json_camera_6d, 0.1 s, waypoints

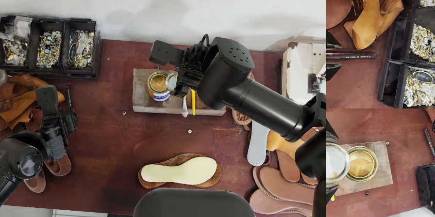R 39 -76 980, -34 19 92, 21 -94 27, 66. L -307 11 1074, -9 -35 93, 99 -16 4, 21. Camera 1114, 0 -24 -97
{"right": {"position": [0.039, -0.076, 0.980], "rotation": [-0.917, -0.282, -0.282, 0.205, -0.940, 0.272], "gripper": 0.066}, "left": {"position": [-0.307, 0.011, 1.074], "rotation": [-0.132, -0.925, -0.356, 0.987, -0.157, 0.042], "gripper": 0.021}}

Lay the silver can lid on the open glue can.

{"right": {"position": [0.000, -0.082, 0.986], "rotation": [-0.919, -0.272, -0.285, 0.196, -0.944, 0.266], "gripper": 0.025}, "left": {"position": [-0.306, 0.011, 1.074], "rotation": [-0.130, -0.925, -0.358, 0.987, -0.155, 0.042], "gripper": 0.022}}
